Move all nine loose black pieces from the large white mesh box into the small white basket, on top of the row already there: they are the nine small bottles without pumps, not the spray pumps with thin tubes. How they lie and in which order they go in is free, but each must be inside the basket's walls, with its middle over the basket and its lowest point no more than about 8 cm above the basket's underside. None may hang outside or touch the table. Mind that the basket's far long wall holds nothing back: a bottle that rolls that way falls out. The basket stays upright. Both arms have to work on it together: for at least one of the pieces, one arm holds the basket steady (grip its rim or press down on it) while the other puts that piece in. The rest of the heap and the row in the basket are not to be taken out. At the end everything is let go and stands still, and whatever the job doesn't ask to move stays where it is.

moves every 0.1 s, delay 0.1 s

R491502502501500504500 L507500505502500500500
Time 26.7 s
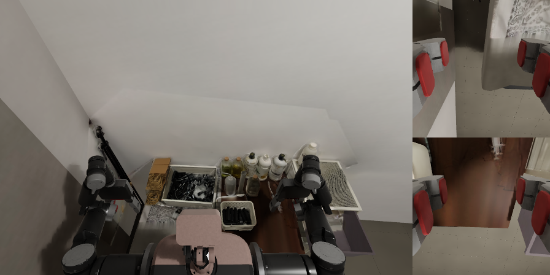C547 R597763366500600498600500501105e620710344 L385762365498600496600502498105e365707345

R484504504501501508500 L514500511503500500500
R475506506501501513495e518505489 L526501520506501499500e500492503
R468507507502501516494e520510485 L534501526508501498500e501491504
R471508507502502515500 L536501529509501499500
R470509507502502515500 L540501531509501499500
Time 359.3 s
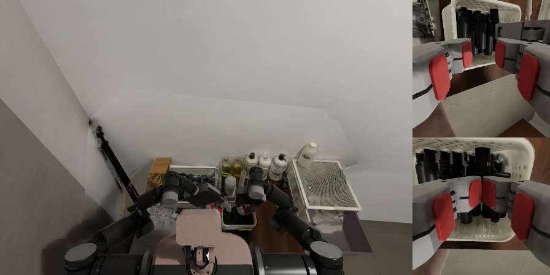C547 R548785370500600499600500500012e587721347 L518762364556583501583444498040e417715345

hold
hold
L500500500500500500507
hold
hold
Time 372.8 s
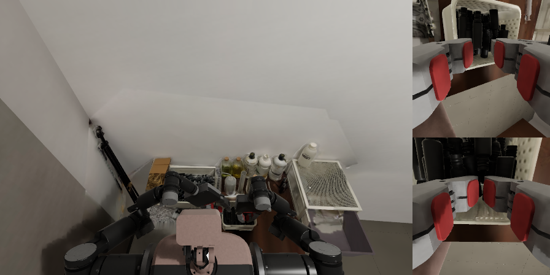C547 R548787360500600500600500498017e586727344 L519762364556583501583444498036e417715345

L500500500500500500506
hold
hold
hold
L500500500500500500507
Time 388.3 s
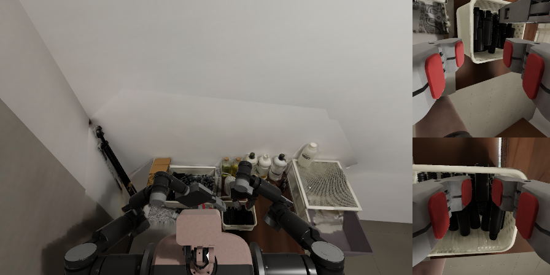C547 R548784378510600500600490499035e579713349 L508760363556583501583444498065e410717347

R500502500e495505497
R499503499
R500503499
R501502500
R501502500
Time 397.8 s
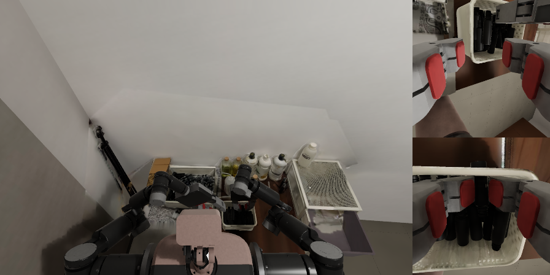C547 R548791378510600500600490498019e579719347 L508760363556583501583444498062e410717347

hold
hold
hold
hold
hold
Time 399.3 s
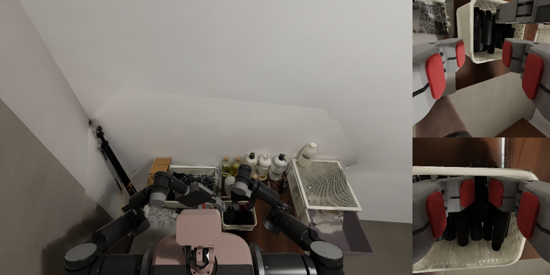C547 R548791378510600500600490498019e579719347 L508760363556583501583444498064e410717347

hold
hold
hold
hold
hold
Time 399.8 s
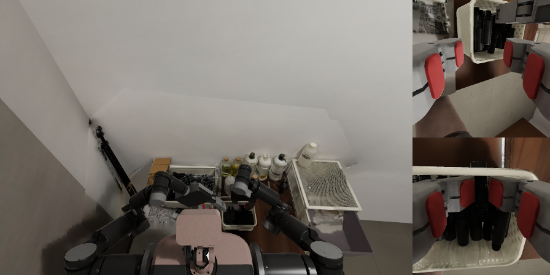C547 R548791378510600500600490498019e579719347 L508760363556583501583444498064e410717347

hold
hold
hold
R501497499
R500494497
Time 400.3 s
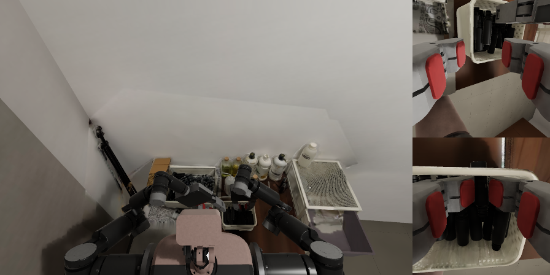C547 R548790378510600500600490498019e579719347 L508760363556583501583444498063e410717347

R500492496
R500490496
R500490494
R500490493
R499492489
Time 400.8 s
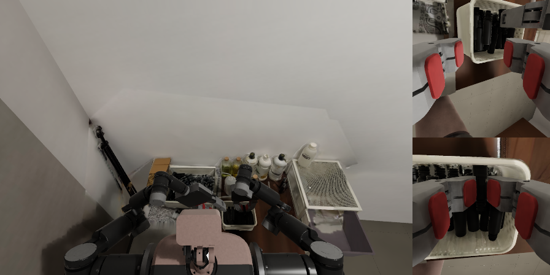C547 R549787376511599500599489499019e578719347 L508760363556583501583444498066e410717347

R499493485
R499496484
R499499483
R499500488
R499501493e506499502
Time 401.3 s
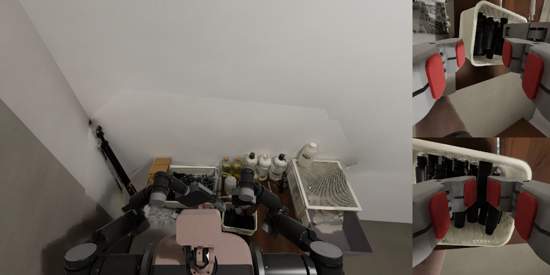C547 R549783368510599500599490498019e576721345 L508760363556583501583444498062e410717347

R500500496e508497503
R502500500
hold
hold
hold
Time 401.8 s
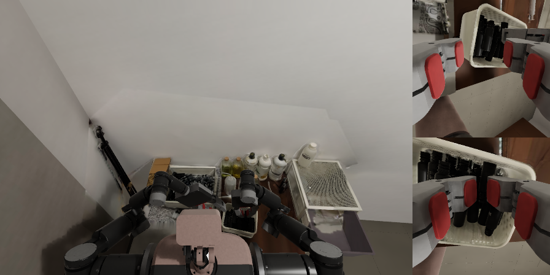C547 R548784366510600500599490498019e577721346 L508760363556583501583444498066e410717347

hold
hold
hold
hold
hold
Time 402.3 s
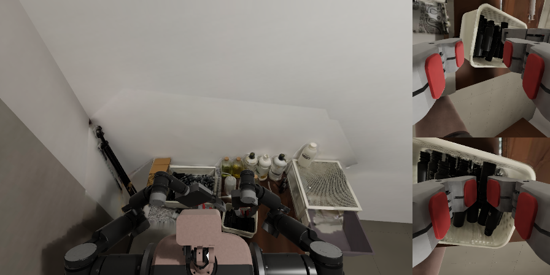C547 R548784366510599500599490498019e577721346 L508760363556583501583444498063e410717347

hold
hold
hold
hold
hold
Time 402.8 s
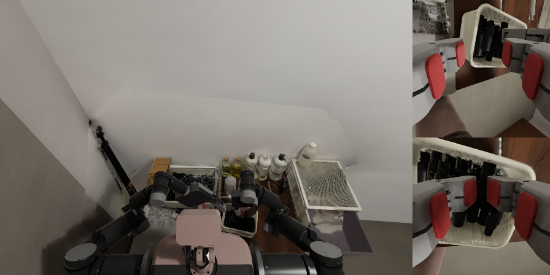C547 R548784366510599500599490498019e577721346 L508760363556583501583444498064e410717347

hold
hold
hold
hold
hold
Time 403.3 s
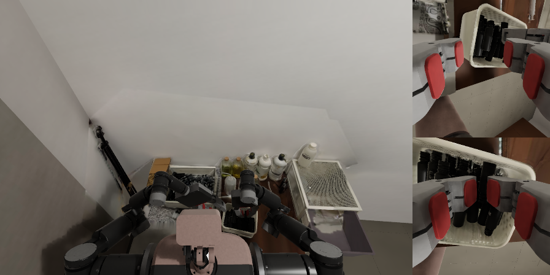C547 R548784366510599500599490498019e577721346 L508760363556583501583444498064e410717347

hold
hold
hold
hold
hold
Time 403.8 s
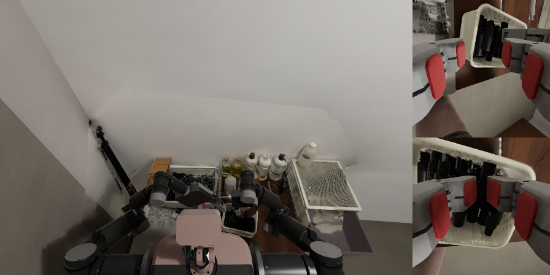C547 R548784366510599500599490498019e577721346 L508760363556583501583444498063e410717347

hold
hold
hold
hold
hold
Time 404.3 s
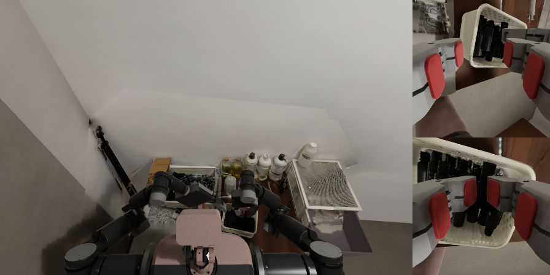C547 R548784366510599500599490498019e577721346 L508760363556583501583444498066e410717347

hold
hold
hold
hold
hold
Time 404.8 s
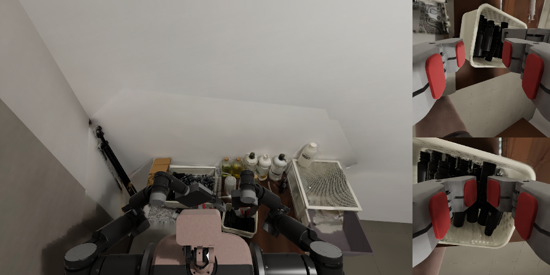C547 R548784366510599500599490498019e577721346 L508760363556583501583444498062e410717347

hold
hold
hold
hold
hold
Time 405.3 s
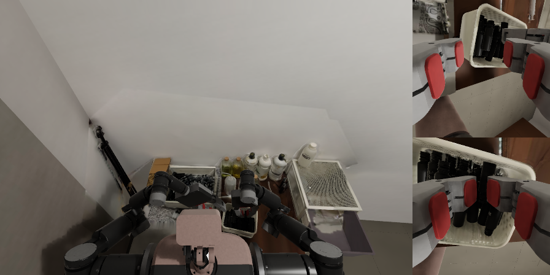C547 R548784366510599500599490498019e577721346 L508760363556583501583444498066e410717347

hold
hold
hold
hold
hold
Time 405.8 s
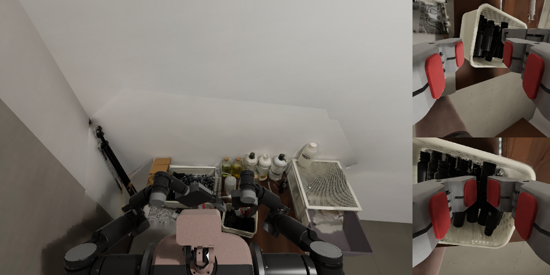C547 R548784366510599500599490498019e577721346 L508760363556583501583444498063e410717347

hold
hold
hold
hold
hold
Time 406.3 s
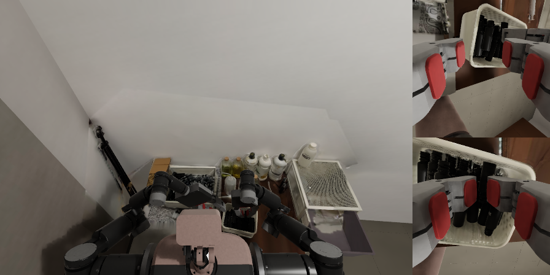C547 R548784366510599500599490498019e577721346 L508760363556583501583444499064e410717347

hold
hold
hold
hold
hold
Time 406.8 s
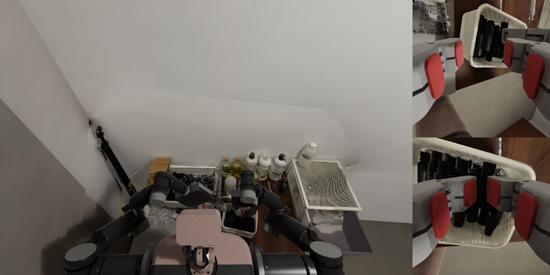C547 R548784366510599500599490498019e577721346 L508760363556583501583444499064e410717347

hold
hold
hold
hold
hold
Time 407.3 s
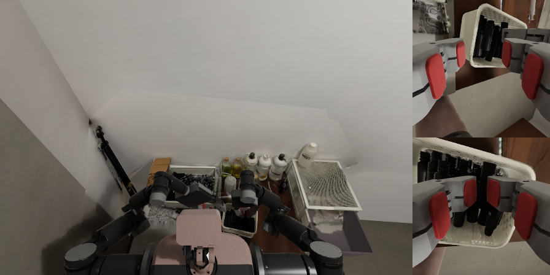C547 R548784366510599500599490498019e577721346 L508760363556583501583444499063e410717347

hold
hold
hold
hold
hold
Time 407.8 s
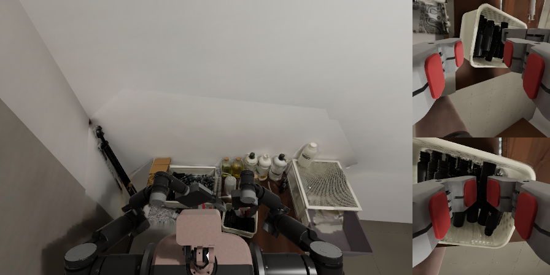C547 R548784366510599500599490498019e577721346 L508760363556583501583444499066e410717347

hold
hold
hold
hold
hold
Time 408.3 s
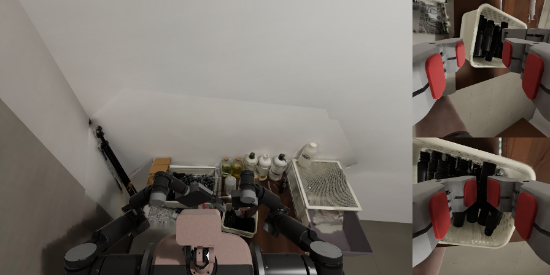C547 R548784366510599500599490498019e577721346 L508760363556583501583444499062e410717347

hold
hold
hold
hold
hold
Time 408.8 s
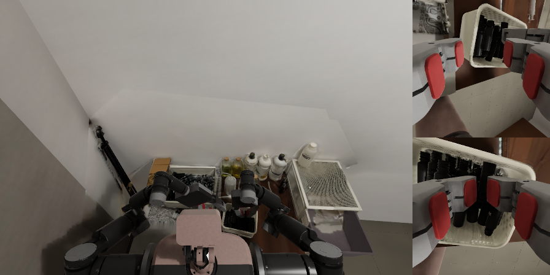C547 R548784366510599500599490498019e577721346 L508760363556583501583444499065e410717347

hold
hold
hold
hold
hold
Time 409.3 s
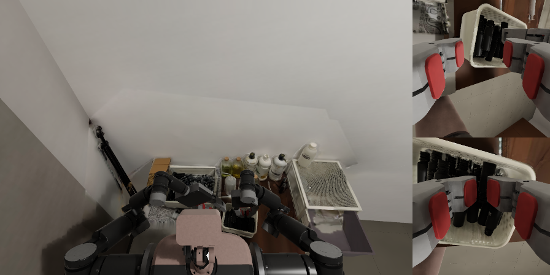C547 R548784366510599500599490498019e577721346 L508760363556583501583444499063e410717347

hold
hold
hold
hold
hold
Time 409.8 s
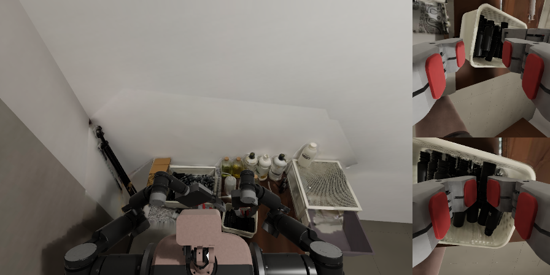C547 R548784366510599500599490498019e577721346 L508760363556583501583444499064e410717347

hold
hold
hold
hold
hold
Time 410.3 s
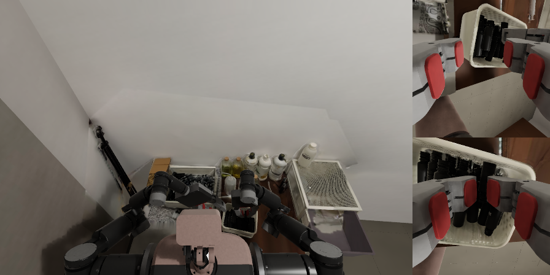C547 R548784366510599500599490498019e577721346 L508760363556583501583444499064e410717347

hold
hold
hold
hold
hold
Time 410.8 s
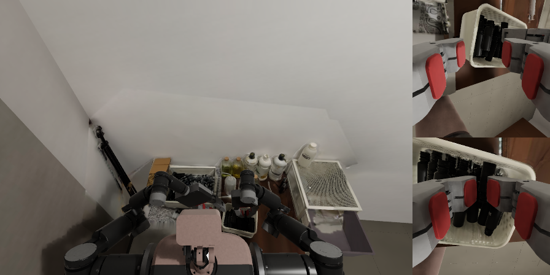C547 R548784366510599500599490498019e577721346 L508760363556583501583444499063e410717347

hold
hold
hold
hold
hold
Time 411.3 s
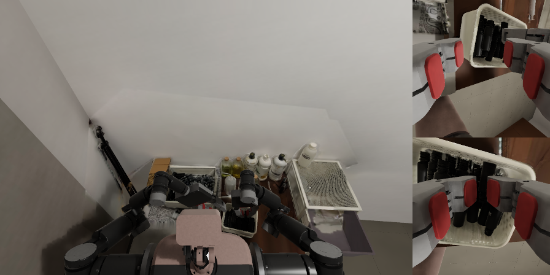C547 R548784366510599500599490498019e577721346 L508760363556583501583444499066e410717347

hold
hold
hold
hold
hold
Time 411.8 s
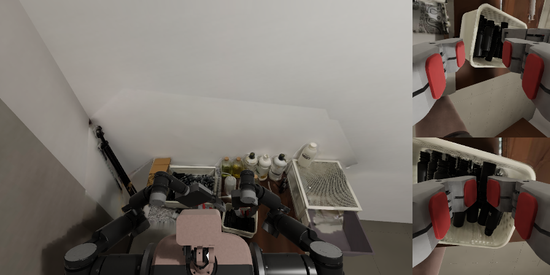C547 R548784366510599500599490498019e577721346 L508760363556583501583444499062e410717347

hold
hold
hold
hold
hold
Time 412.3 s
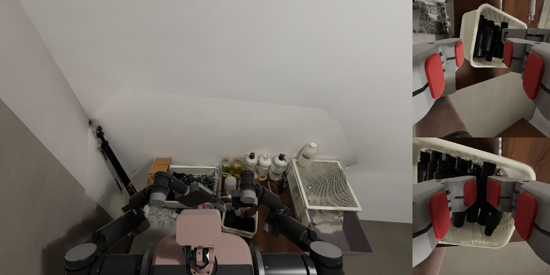C547 R548784366510599500599490498019e577721346 L508760363556583501583444499066e410717347

hold
hold
hold
hold
hold
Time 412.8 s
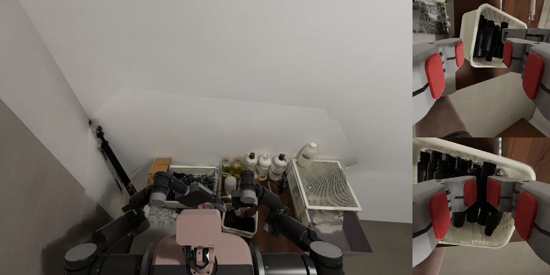C547 R548784366510599500599490498019e577721346 L508760363556583501583444499063e410717347

hold
hold
hold
hold
hold
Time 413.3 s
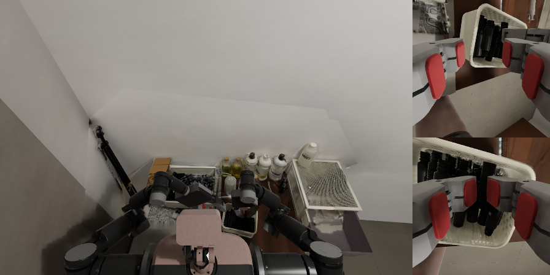C547 R548784366510599500599490498019e577721346 L508760363556583501583444499064e410717347

hold
hold
hold
hold
hold
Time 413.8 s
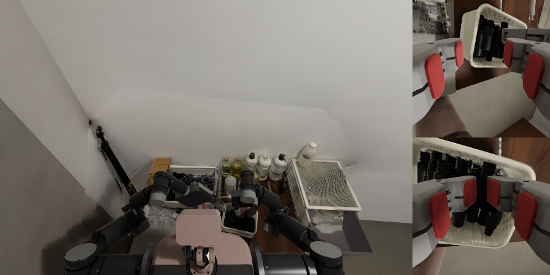C547 R548784366510599500599490498019e577721346 L508760363556583501583444499066e410717347

hold
hold
hold
hold
hold
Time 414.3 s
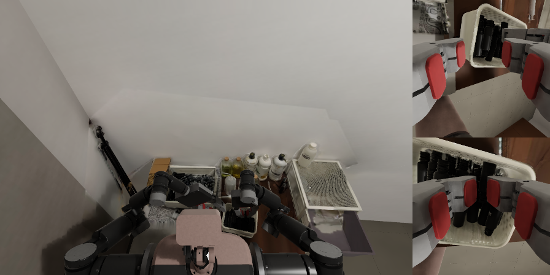C547 R548784366510599500599490498019e577721346 L508760363556583501583444499063e410717347

hold
hold
hold
hold
hold
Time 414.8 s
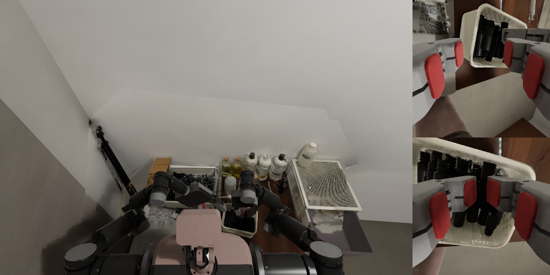C547 R548784366510599500599490498019e577721346 L508760363556583501583444499066e410717347

hold
hold
hold
hold
hold
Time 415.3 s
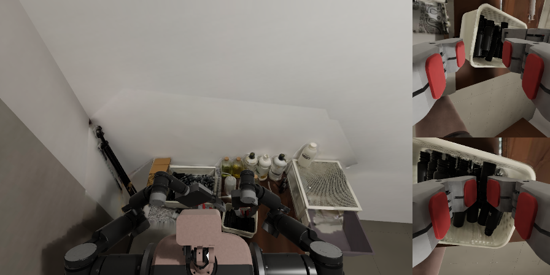C547 R548784366510599500599490498019e577721346 L508760363556583501583444499062e410717347

hold
hold
hold
hold
hold
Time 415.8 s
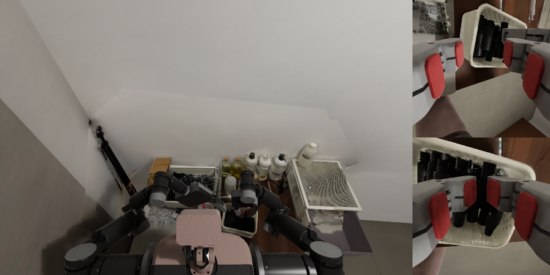C547 R548784366510599500599490498019e577721346 L508760363556583501583444499066e410717347

hold
hold
hold
hold
hold
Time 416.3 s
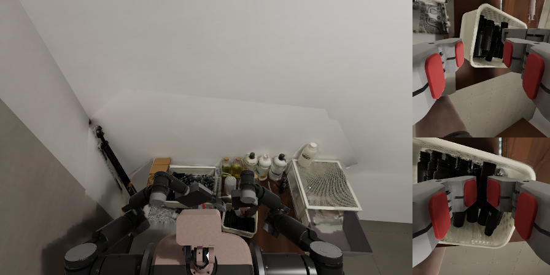C547 R548784366510599500599490498019e577721346 L508760363556583501583444499063e410717347

hold
hold
hold
hold
hold
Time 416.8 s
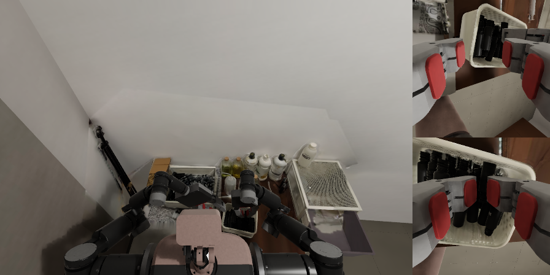C547 R548784366510599500599490498019e577721346 L508760363556583501583444499064e410717347

hold
hold
hold
hold
hold
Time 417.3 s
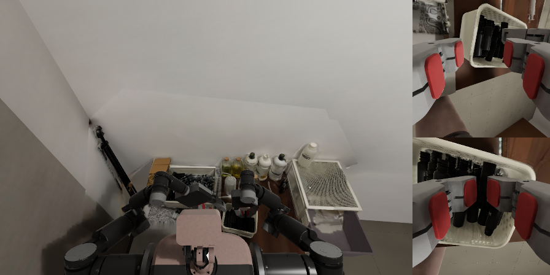C547 R548784366510599500599490498019e577721346 L508760363556583501583444499064e410717347

hold
hold
hold
hold
hold
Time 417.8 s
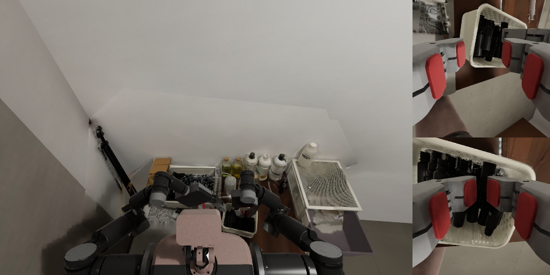C547 R548784366510599500599490498019e577721346 L508760363556583501583444499063e410717347

hold
hold
hold
hold
hold
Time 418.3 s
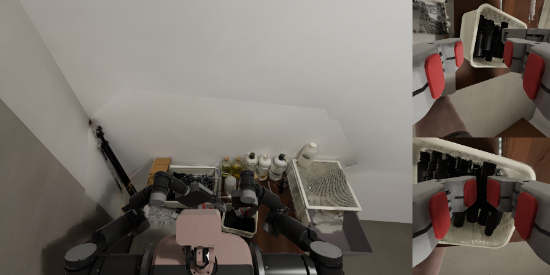C547 R548784366510599500599490498019e577721346 L508760363556583501583444499066e410717347

hold
hold
hold
hold
hold
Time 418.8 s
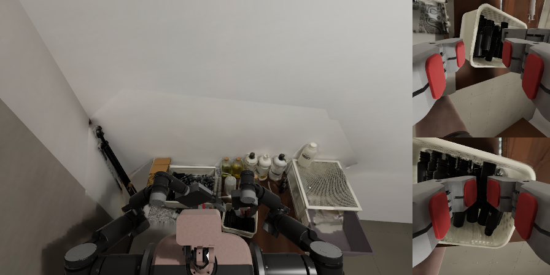C547 R548784366510599500599490498019e577721346 L508760363556583501583444499062e410717347

hold
hold
hold
hold
hold
